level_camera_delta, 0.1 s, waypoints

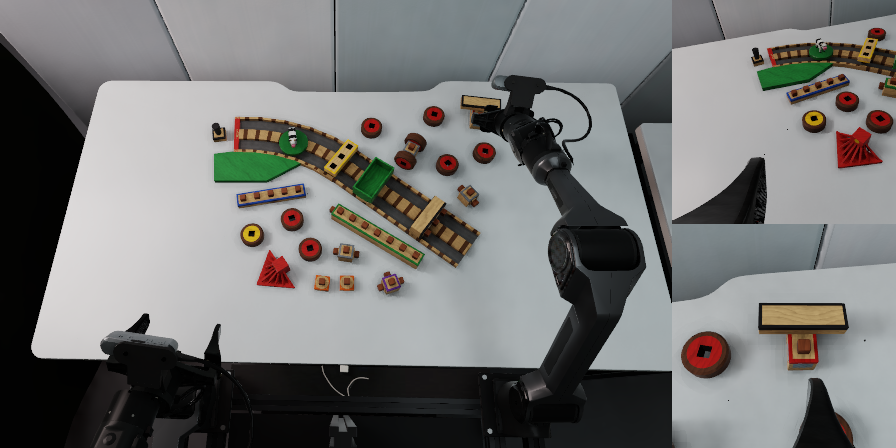R 353 812 574, 11 69 72, 99 1 -15, 47. L -233 674 101, 6 53 85, 99 9 -13, 100. Camera 954, 0 93 37, 100 0 0

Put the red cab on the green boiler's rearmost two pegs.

R494543525499498500499
